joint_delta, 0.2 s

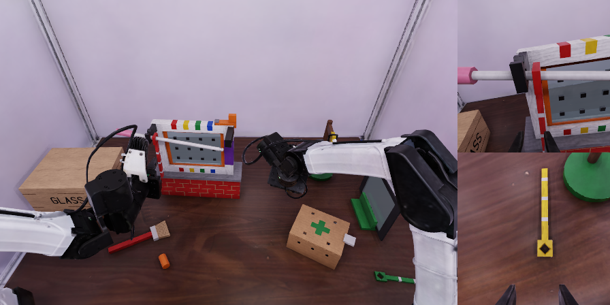R joints 38 115 82 -33 28 52, 410 -183 75, 57 -16 -81, -33 -94 -4, 39. L joints -50 80 31 46 -45 7, 333 194 226, 100 -7 -4, -8 -99 -15, 19. Camera -158 -20 663, 77 2 -64, 2 -100 -1

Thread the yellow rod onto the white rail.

R498517505485510505501 L500500500500500500501
